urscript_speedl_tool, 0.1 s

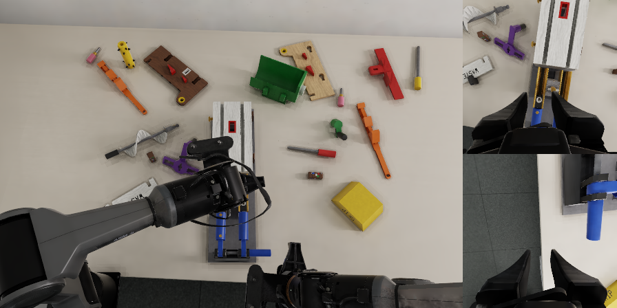R 98 768 26, -10 99 9, 11 -8 99, 27. L -29 695 211, -6 96 28, 99 2 16, 35. Camera 840, -1 93 38, 100 1 0

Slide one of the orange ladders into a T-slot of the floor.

speedl(in_tool([-0.037, 0.037, -0.022, 0.15, 0.06, 0.13]), a=5) # right
rq_move(180) # right
speedl(in_tool([0.082, -0.007, 0.026, 0.03, 0.08, -0.14]), a=5) # left
rq_move(159) # left
